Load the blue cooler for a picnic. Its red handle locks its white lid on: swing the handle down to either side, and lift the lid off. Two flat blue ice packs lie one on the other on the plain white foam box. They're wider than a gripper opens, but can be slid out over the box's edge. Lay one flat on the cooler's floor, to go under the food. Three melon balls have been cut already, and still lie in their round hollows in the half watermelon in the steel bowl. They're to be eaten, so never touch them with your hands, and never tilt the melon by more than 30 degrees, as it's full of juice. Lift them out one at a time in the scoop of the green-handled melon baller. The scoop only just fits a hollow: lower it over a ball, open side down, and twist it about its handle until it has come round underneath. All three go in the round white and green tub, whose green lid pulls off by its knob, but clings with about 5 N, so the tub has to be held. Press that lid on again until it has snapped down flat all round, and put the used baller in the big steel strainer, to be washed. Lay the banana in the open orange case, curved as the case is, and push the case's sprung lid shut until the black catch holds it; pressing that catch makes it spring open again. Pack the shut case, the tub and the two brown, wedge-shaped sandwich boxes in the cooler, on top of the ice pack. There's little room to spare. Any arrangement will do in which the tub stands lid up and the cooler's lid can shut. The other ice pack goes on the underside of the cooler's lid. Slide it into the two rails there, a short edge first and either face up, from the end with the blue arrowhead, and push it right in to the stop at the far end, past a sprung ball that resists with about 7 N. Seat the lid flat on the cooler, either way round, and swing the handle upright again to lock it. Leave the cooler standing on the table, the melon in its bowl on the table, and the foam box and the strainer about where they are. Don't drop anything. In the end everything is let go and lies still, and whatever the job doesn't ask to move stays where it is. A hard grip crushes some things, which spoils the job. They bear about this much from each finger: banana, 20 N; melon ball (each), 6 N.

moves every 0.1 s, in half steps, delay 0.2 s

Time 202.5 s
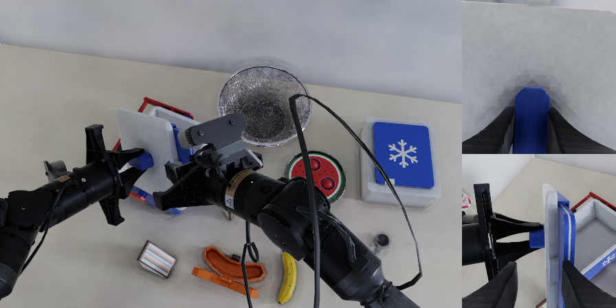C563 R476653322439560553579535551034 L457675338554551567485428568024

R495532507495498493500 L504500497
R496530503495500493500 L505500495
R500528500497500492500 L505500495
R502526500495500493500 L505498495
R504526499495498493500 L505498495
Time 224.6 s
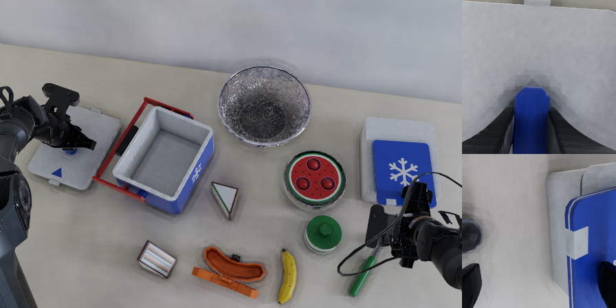C563 R585729329512586550517448584076 L407736377511594532595500468024

R504492514537492488484
R505494517543494489495
R503492522545494491500
R504490526547492493500
R504490528548492495500
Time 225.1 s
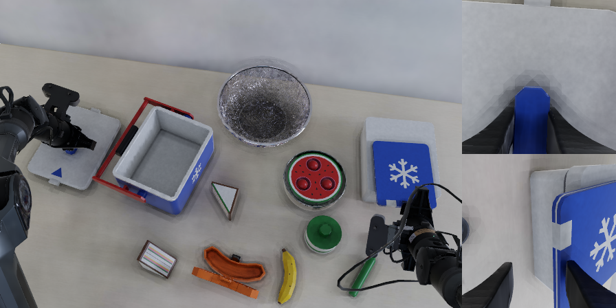C563 R585727331515570570508429570041 L407736377511594532595500468024

R502490526546492499500
R500490524545494503500
R498492516531496503500
R498494510517498504500
R497498505507498503500
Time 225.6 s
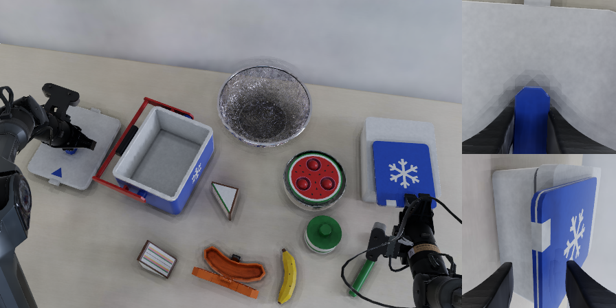C563 R587725336513546588504411546041 L407736377511594532595500468024

R498504502
R498506502
R496506501
R498504500
hold
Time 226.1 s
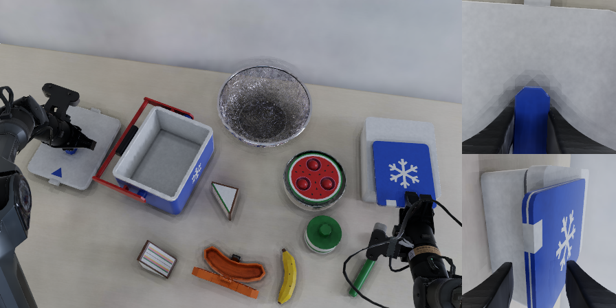C563 R586725337512544589504410544041 L407736377511594532595500468024

hold
hold
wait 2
R501502506 L500502500500500500520
R502504512502498500500 L498502500500500500520
R500506516502496500500 L498474488500500498516
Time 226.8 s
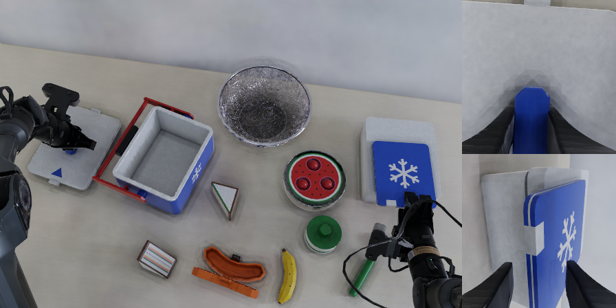C563 R586725337511544589505410544041 L407736377511594532595500468027

R501502522504494499500 L498458474497498496500
R503498520 L499466470493498497500
R502494516504498499460 L520474459492494487489
R502492512502500500460 L541484451488488477489
R501498506500500500476 L557482447488486472494
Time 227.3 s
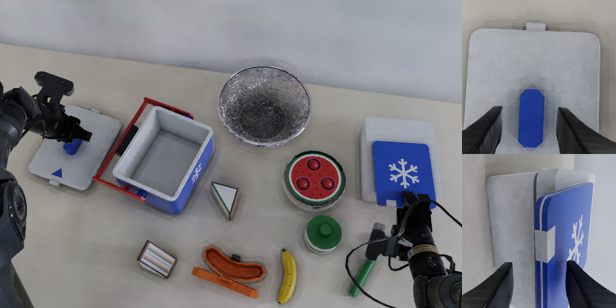C563 R586727339509543590504410543025 L408723377511592537595501468038

R500512498494500499485 L542496459488488477500
R499514496492500499485 L547494461490488477500
R499514496492500501485 L556490457490486473500
R499514496492500501490 L563484452489484469500
R499502496496500501490 L569480451489484467500
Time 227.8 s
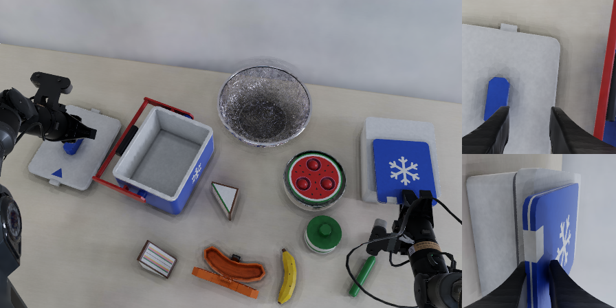C563 R587725340509540591504408540016 L417714371522590539596487476032

R499494496 L569480451489482465500
R499488496500500500490 L570480453489484465500
R500478498504500499490 L570478453489484465500
R500470500508500499490 L570478455489484465500
R500466500508500501490 L568478455489484467500
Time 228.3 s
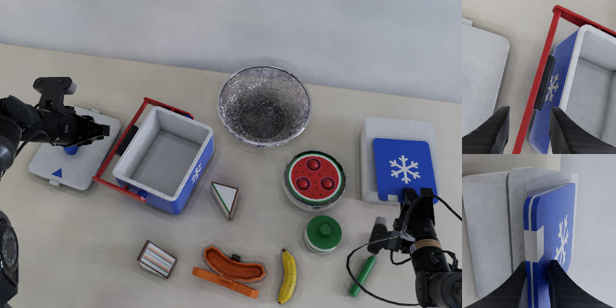C563 R587723341509540591503408540015 L431703364536583542593466487032

R498462502510500500490 L568478455489484467500
R499460504512500500488 L568476455489484467500
R501460506514500500490 L566478456489484467500
R488440504512500502491 L576470452488480461500
R478418501511498504491 L586460451489478457500
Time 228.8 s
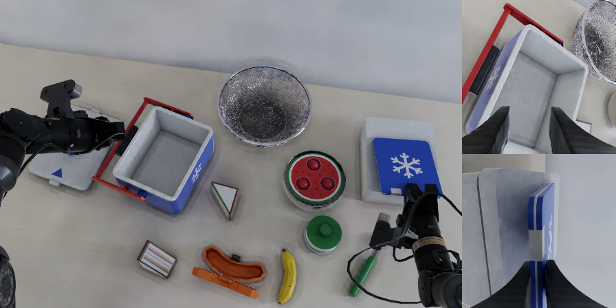C563 R587717341509536593503407536010 L443694358547575546586449495032

R451428499509496509493 L582460455490478459500
R427438501514494512494 L571466461491478465500
R414436507521494515494 L562474466491480467500
R414434507525496516494 L554480471492482471500
R414434507527496518494 L551482474490484473500
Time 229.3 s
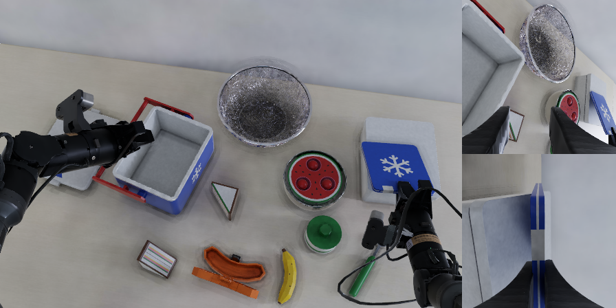C563 R577711340505539592507408538008 L461679348559560554568427507032

R416432507527496518494 L547484475490484475500
R416428509529498518494 L530500483489488483500
R417424511531498518494 L513516494491492493500
R419422510531498518494 L502526500492496499500
R419420510533498517494 L498528502492498501500
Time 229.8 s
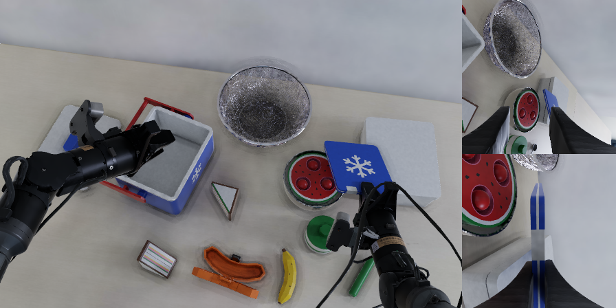C563 R558710338497537593517409537008 L470671344563551558555418512032

R419418512533500519494 L498528500492498501500
R419414514533500519494 L498528500492498501500
R419418514533500519494 L498524502492498501500
R419424512531500519494 L500518502494500501500
R419426510531500519494 L500512502
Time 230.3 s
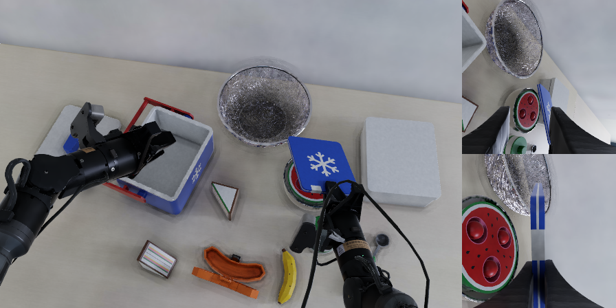C563 R539705338490531594527409533008 L469673344562552558555418514032

R419424510529500520494 L500508500
R419424510529502520494
R421424510530502522494
R422424508530502522494
R422424508530502522494
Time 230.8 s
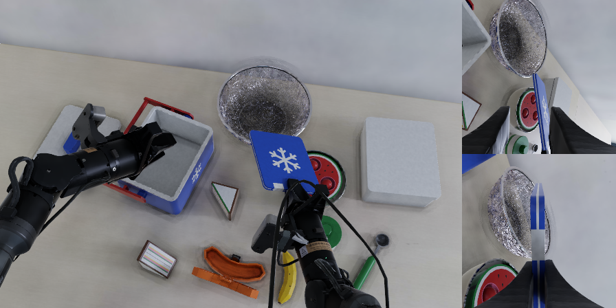C563 R520702337484525595536411529008 L469675344562553557555418516032

R422424506528502524494
R422424506528502524494
R428424505526504524494
R438428505526504522494
R452430505525506520494
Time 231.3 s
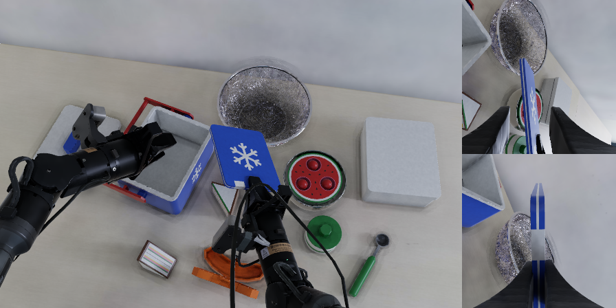C563 R502698337478518596544414526008 L469675344562553557555418516032

R464432505525506516494
R473434506523506517494
R479436505522506515494
R484436504522506513494
R489438506522506513494
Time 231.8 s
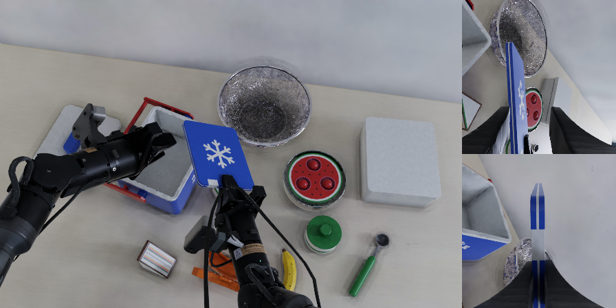C563 R492696337476514596549417524008 L469675344562553557556418515032

R491438505520508513494
R491438505520508513494
R490438503520506513494
R495438505522506511494
R501440506522508511494
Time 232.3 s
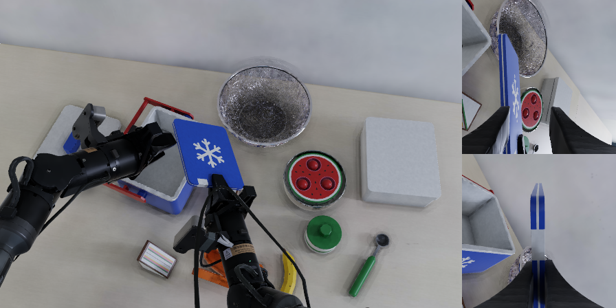C563 R487695337475512596552418524008 L469675344562553557556418515032

R505440505520508511494
R509440505520508509494
R509440505520508509494
R509440505520508509494
R509446503517506507494
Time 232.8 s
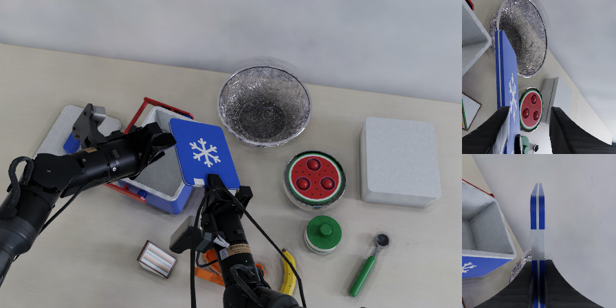C563 R486695337475511596552418523008 L469675344562553557556418515032

R509458503513504506494
R506472501509504503494
R504484499506502501494
R502494500
hold
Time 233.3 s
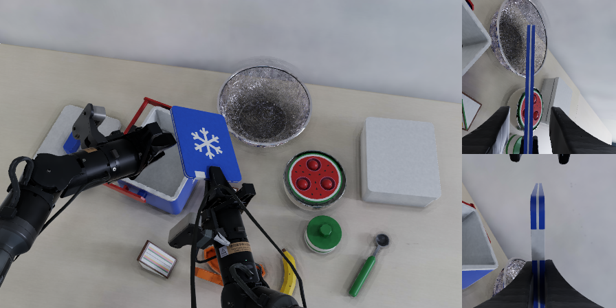C563 R487688338478503597556418515008 L469675344562553557556418515032

hold
hold
L512506510
L523512519
L528514522
L519502521
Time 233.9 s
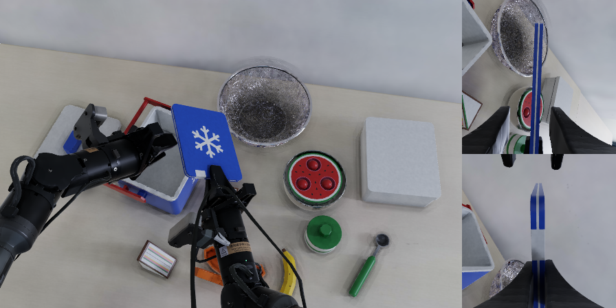C563 R487688338478502598556418514008 L471677344563555556556419516032

L515494522
L514492522506498499500
L514494522506500499500
L513494520
L513494520506498499500
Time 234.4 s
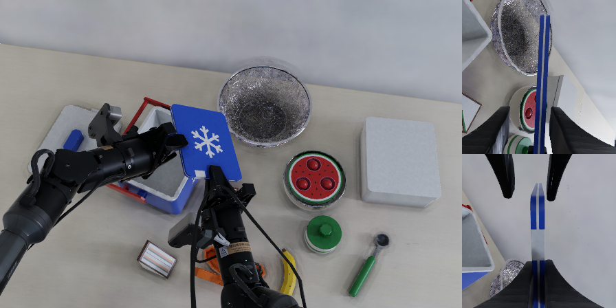C563 R487688338478502597556418514008 L474680347563555555557419517032

L513494520506498499500
L513492520506496499500
L508488515506496499500
L504486512506498499500
L502484512504498497468
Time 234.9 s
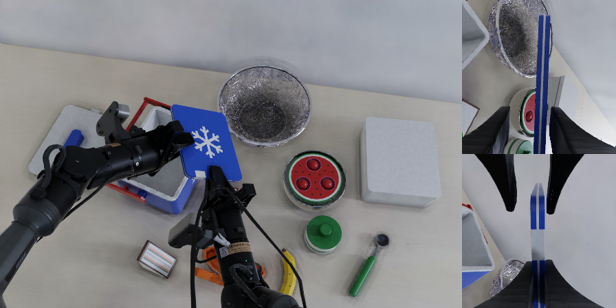C563 R487688337478502597556418515008 L477682349563555555557419516032

L502484510504498497468
L502486510504498497483
L499492506504500501492
L497492507504500501492
L497494507504500501492
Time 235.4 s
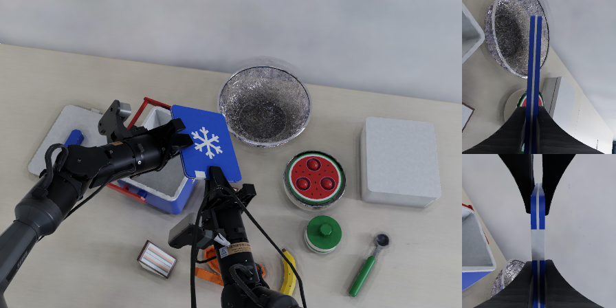C563 R487688337477502597556419515008 L478681349563554555556418517008

L497496505
L497496505
L497496505
L497498505
L497498505
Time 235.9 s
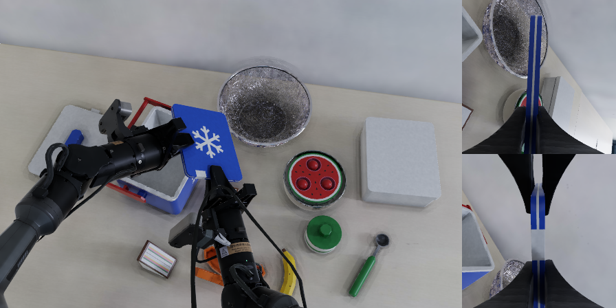C563 R488688338478502598556419514008 L478681349564554555555418516008

L496498503
L496500503
L496498503
L496498503
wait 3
R498502498498500500528
R498502500498500500528
R498502500498500500518
R498504500 L511502490493500493492
R500506500 L514502488493500493492
R500504500 L513502490493500493493
R500504500 L511502490493500495492
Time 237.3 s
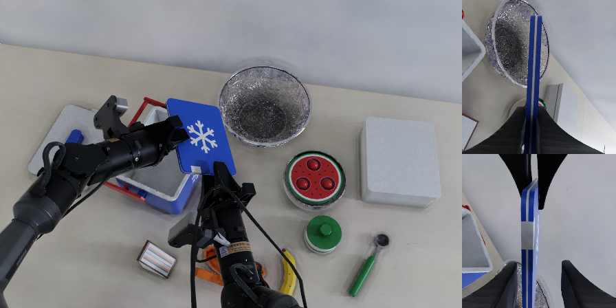C563 R487687338478502597555418514034 L476680351561554558558420512008

R510504472496498503500 L509502493495500497492
R520506444 L505502493
R522508444496498503500 L503502495
R544512457487494508512 L489508508501512508492
R566516468476490514512 L478516517502522516492
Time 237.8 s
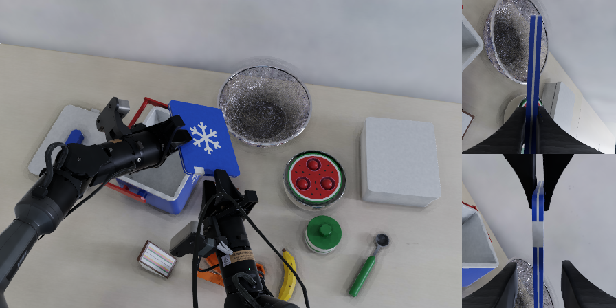C563 R488688331476504597556419517034 L477680351562554557556419515008

R556516479477490512506 L478512517502522516492
R560522481472490514500 L473514522505526519492
R567526478468488517500 L472514527508530523492
R554524482474492512500 L477510520507524519493
R556526481472494512500 L475514520507524521492
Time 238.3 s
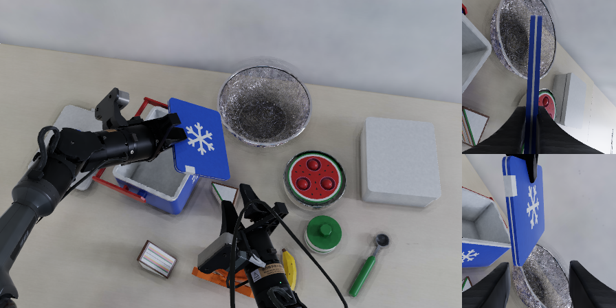C563 R500689325468517593563430534046 L473683354565559548565424506008

R565528478470496515500 L471516525508528523492
R558526481474498514500 L475512522505524519492
R561528478472502514500 L473514522505526519492
R569528475468504515500 L471516523505528521492
R561526478472504512500 L473514520507524519492
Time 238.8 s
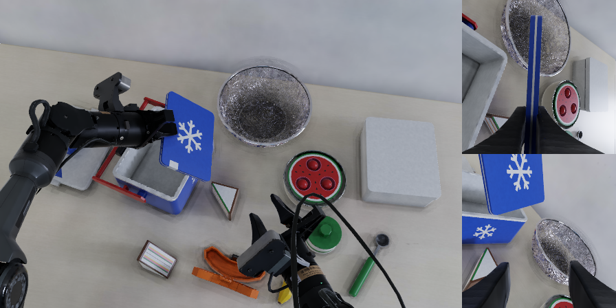C563 R511693321464530588570446547046 L470687358565566539573432493008

R565528476472506512500 L471516521507526521492
R573530473470510513500 L467516523506528523492
R565528476473510510500 L471514521505524519492
R569532473471514508500 L469514521505524519492
R575532472469518509500 L469516523505528521492
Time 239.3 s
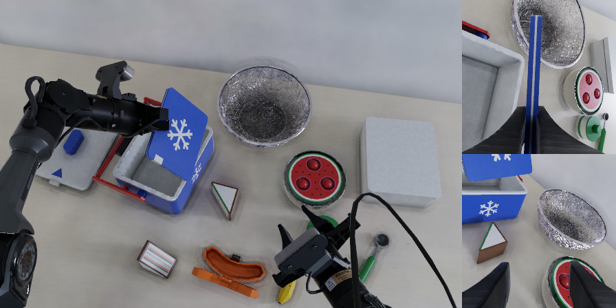C563 R523695316464542583577464552046 L465690361562572530578442479008

R565530476473518506500 L473514520505524519492
R569530473471520507500 L479510511504514512492
R576532470469524507500 L486504504503506506492
R563528474473520506500 L490500503
R563530472471522507500 L490498503
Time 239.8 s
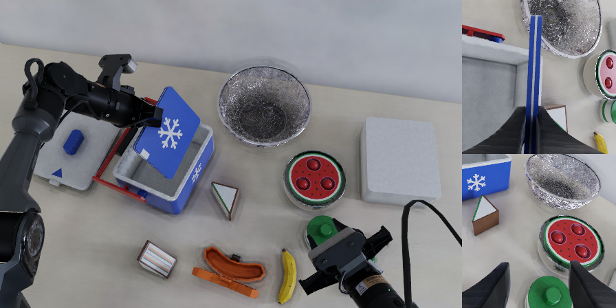C563 R538699311472556578587481545046 L462693364559578522580450466008

R570530471469528507500 L490498503
R580530468465534507500 L490500503
R580526470464536505500 L492500503
R579524472464536503500 L496500503
R577522472464536503500
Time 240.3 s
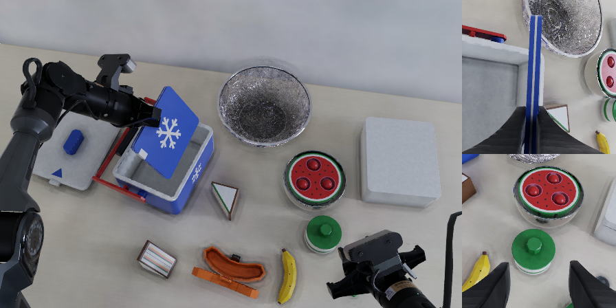C563 R552704305482571568595495530046 L461693365558578523580451465008

R575522472464538503500
R569522473464536501500
R548518481474524500500
R544518483474522500500
R542518483476520500500
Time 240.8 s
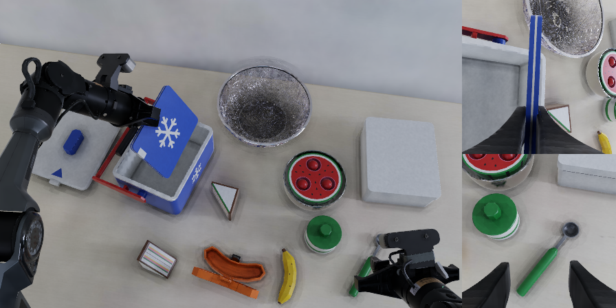C563 R566706300495584554600502505046 L461693365558578523580451465008

R542518483476522500500
R532516487480516499500
R529516490482514499500
R525514490484512498500
R525514490486512498500
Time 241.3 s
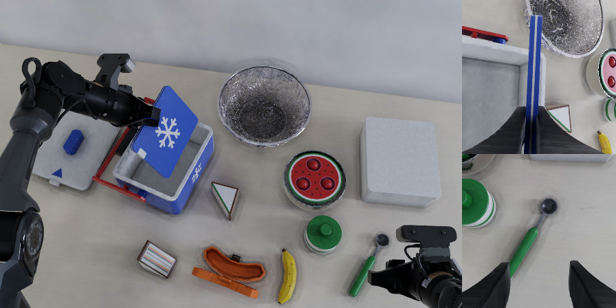C563 R572707298500590543600502494046 L461693365558578523580451465008

R525514490486512498500
R525514490486512498500
R525512490484512498500
R521512491488508500500
R515510494490504500500
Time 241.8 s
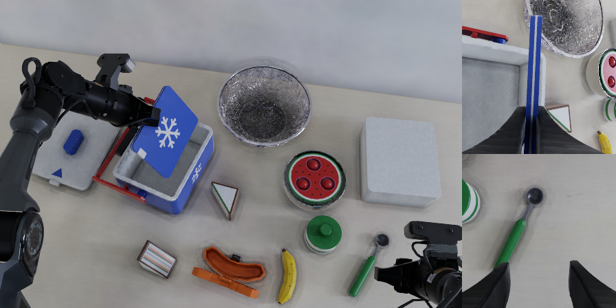C563 R575708297504593535599501486046 L461693365558578523580451465008

R509510495494502499500
R506508497
R506508497
R506508497
R506508497
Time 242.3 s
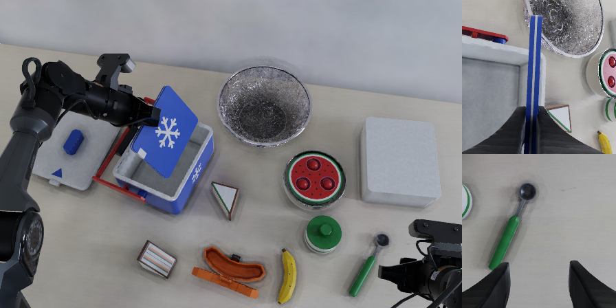C563 R576709296504594533599501484046 L461693365558578523580451465008

R504506497
R502502498
hold
hold
hold
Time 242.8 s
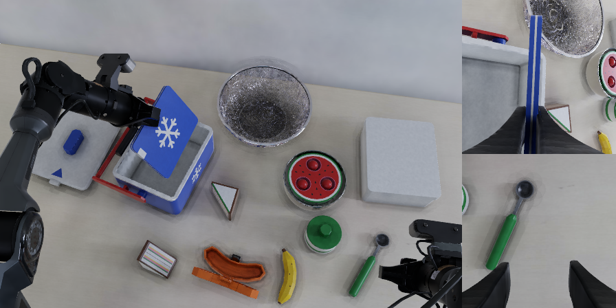C563 R577710296505595532599501483046 L461693365558578523580451465008

hold
L505524491494504501492
L512548484486506502492
L510568484488506500492
L506582487490504498492
L507586491493502495493
L508582497495500493492
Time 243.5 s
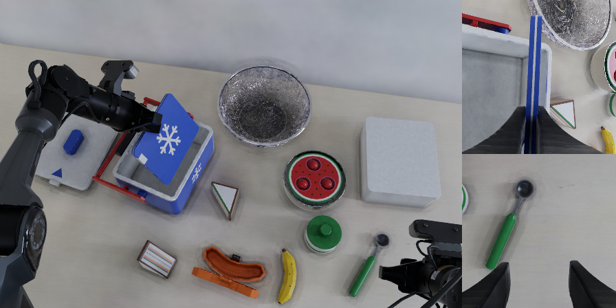C563 R577710296505595532599500484046 L461701363558580516579449466008

L508574499497498492492
L508568499499498492492
L508556499499498494492
L508546499
L510524497503498504514
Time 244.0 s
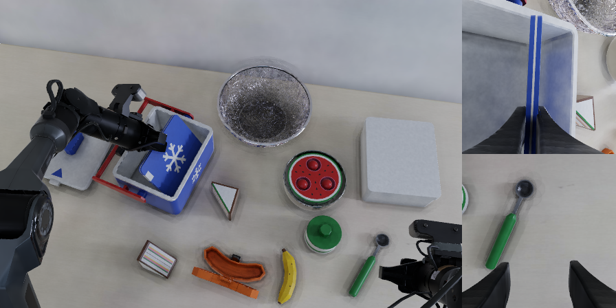C563 R577710296505595532599500484046 L462716363561578515577446466008

L515508492506500513505
L515500490509500521510
L516500487508500525506
L506510489508498525513
L497518492508498525509
